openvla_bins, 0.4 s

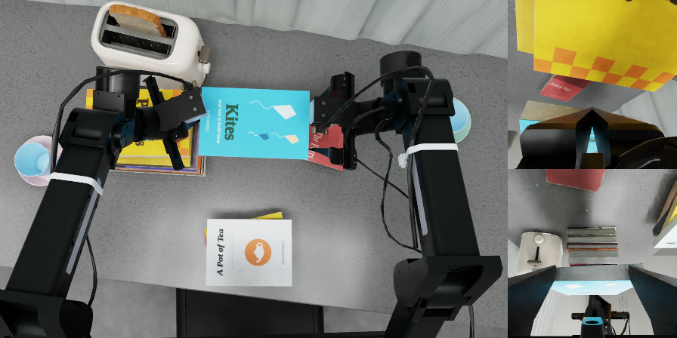R 116 -79 764, -68 7 73, -4 99 -13, 83. L -113 -89 762, 58 -13 81, -32 -94 8, 0. Camera 961, 2 -10 -99

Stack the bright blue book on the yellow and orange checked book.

51 129 112 130 120 123 255 49 124 114 128 139 108 0
